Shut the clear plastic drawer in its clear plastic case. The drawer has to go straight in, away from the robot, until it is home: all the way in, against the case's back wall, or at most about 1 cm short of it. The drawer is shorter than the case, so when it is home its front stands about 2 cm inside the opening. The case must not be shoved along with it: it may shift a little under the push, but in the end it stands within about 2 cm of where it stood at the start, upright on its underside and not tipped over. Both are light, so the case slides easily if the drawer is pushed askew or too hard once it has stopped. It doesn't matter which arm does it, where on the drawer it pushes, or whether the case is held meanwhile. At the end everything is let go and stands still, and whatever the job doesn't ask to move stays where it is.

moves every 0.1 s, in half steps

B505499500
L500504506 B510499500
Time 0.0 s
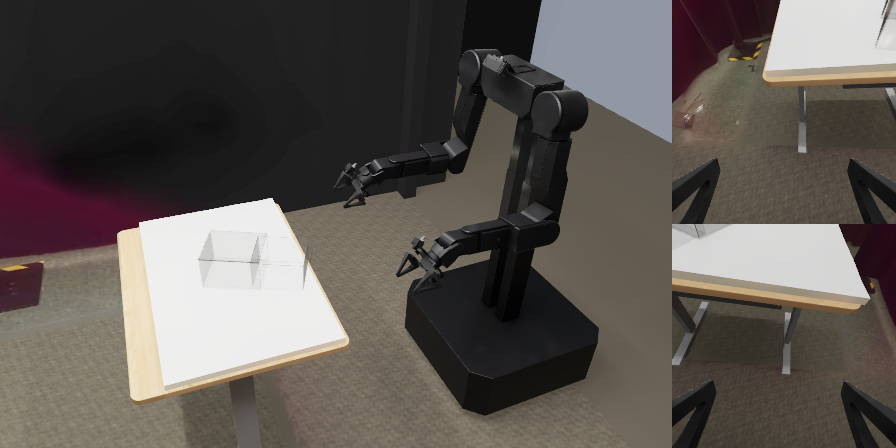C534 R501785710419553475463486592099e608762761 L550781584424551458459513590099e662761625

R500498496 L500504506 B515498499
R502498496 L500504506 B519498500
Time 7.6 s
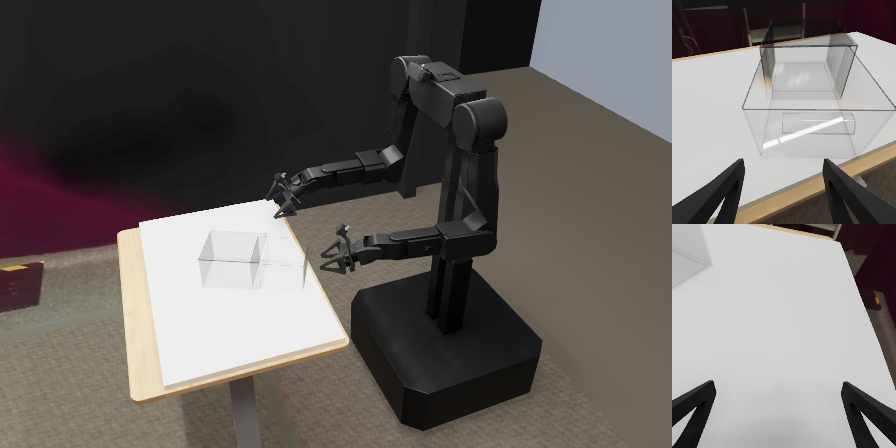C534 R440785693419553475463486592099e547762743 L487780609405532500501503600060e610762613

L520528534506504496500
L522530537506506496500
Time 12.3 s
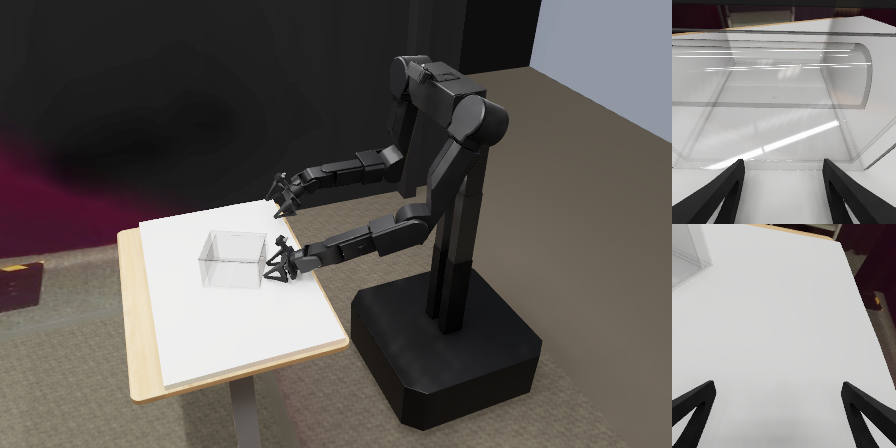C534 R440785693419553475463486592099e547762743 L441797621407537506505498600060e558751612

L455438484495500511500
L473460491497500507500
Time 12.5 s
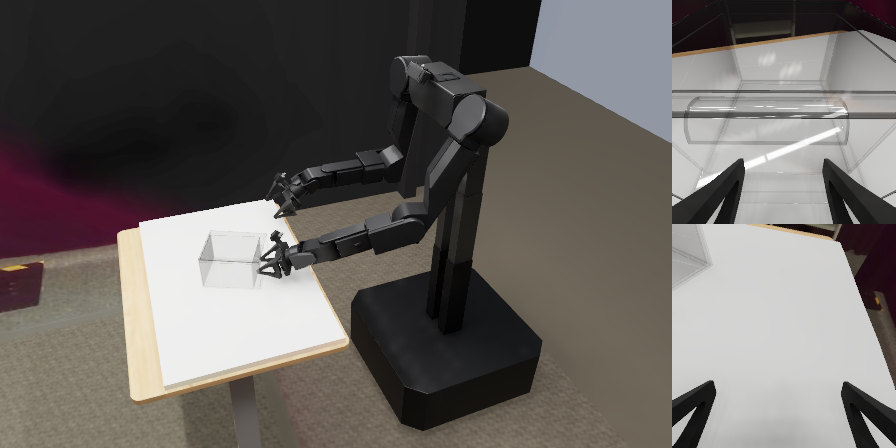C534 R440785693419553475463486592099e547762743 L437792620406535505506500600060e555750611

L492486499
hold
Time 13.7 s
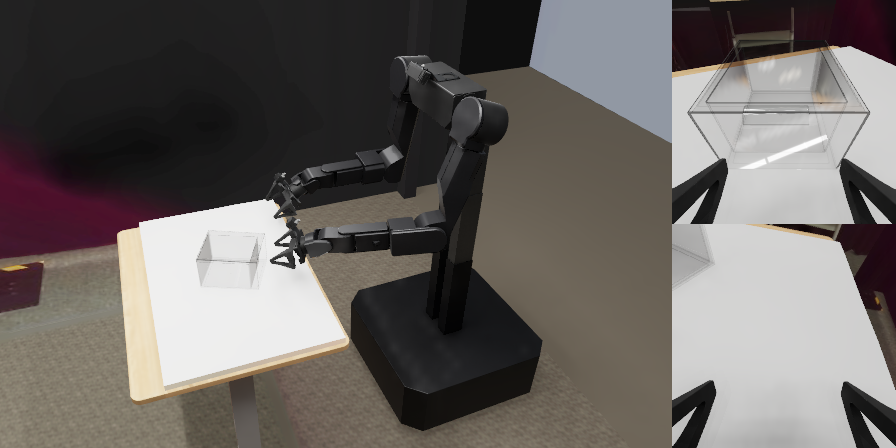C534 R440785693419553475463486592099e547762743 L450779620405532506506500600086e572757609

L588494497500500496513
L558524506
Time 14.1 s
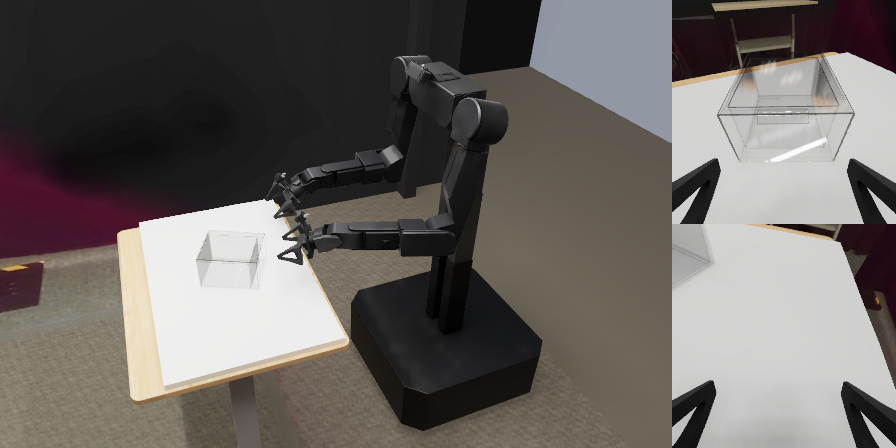C534 R440785693419553475463486592099e547762743 L456772618405530505506502600098e579759607

L538548507504498491500
L538548507504498491500
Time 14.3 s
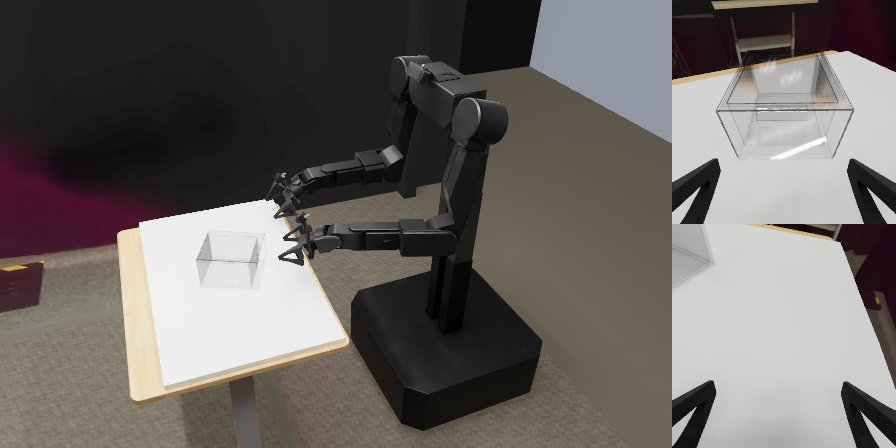C534 R440785693419553475463486592099e547762743 L457774618405531505506501600098e580759607

L532540507503500493500
L518522503
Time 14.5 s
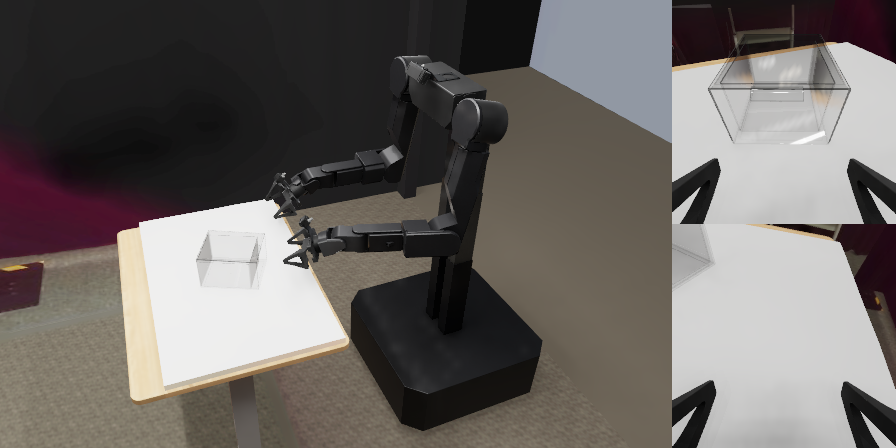C534 R440785693419553475463486592099e547762743 L460778619406533506506500600098e582760608

L506506496
L504504495
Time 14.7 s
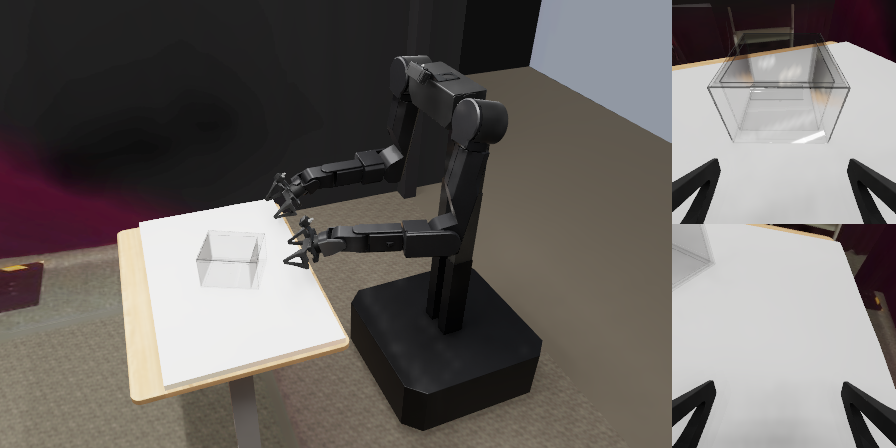C534 R440785693419553475463486592099e547762743 L460778619406533506506500600098e582760608

L506504496
L505504498
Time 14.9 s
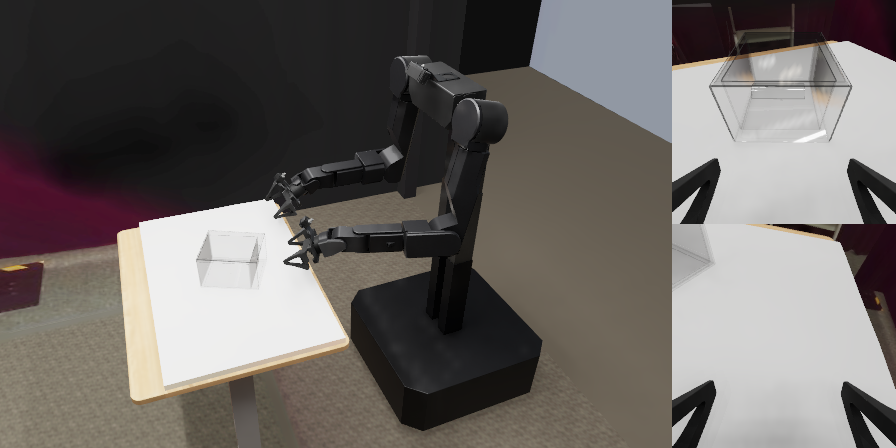C534 R440785693419553475463486592099e547762743 L460778619406534505506500600098e583760608

L504502502
hold
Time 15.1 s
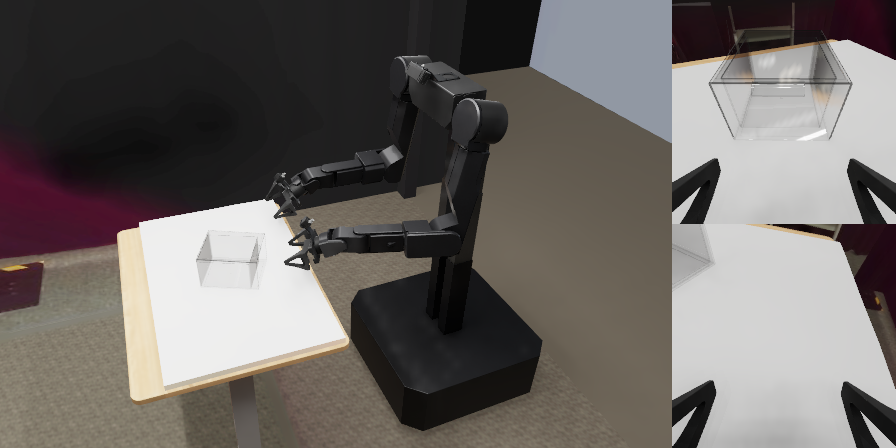C534 R440785693419553475463486592099e547762743 L461779619406534505506500600098e583760608

hold
hold
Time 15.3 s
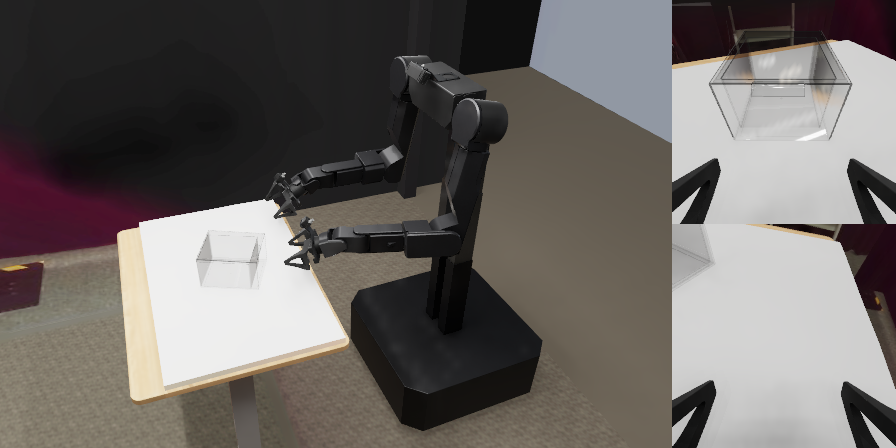C534 R440785693419553475463486592099e547762743 L461779619406534505506500600098e583760608

hold
hold
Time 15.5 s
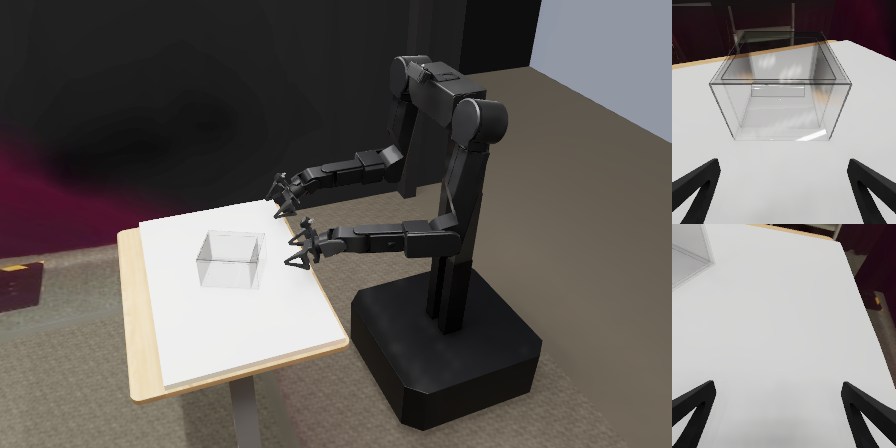C534 R440785693419553475463486592099e547762743 L461779619406534505506500600098e583760608

hold
hold
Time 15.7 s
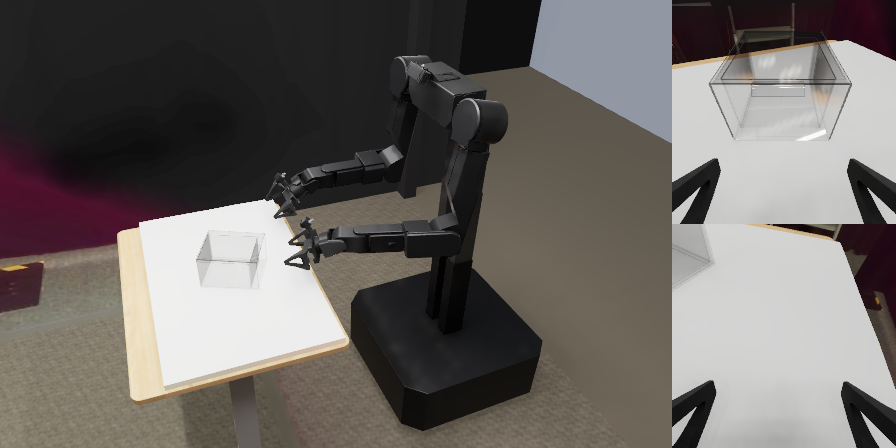C534 R440785693419553475463486592099e547762743 L461779619406534505506500600098e583760608

hold
hold
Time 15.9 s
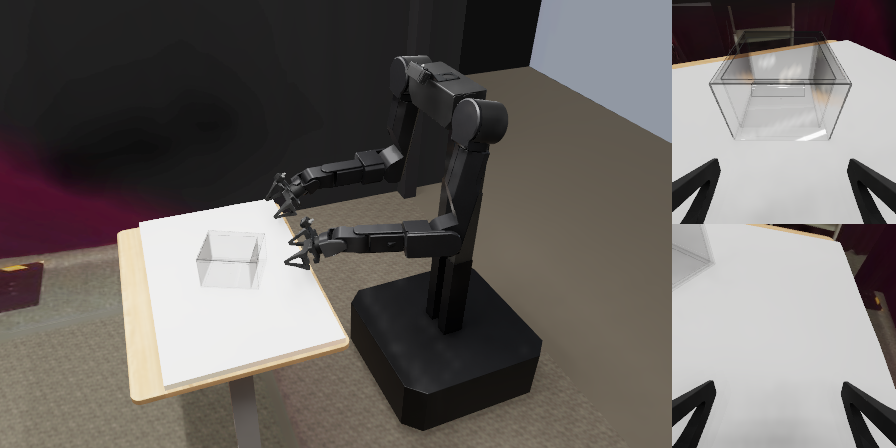C534 R440785693419553475463486592099e547762743 L461779619406534505506500600098e583760608

hold
hold
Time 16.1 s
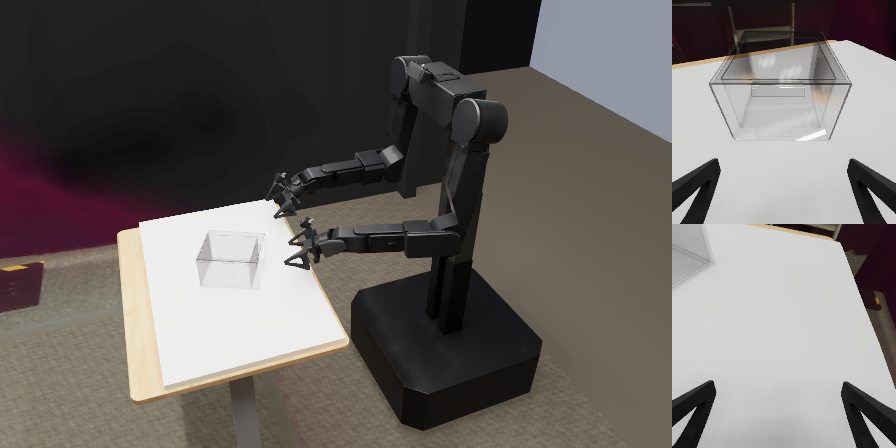C534 R440785693419553475463486592099e547762743 L461779619406534505506500600098e583760608

done
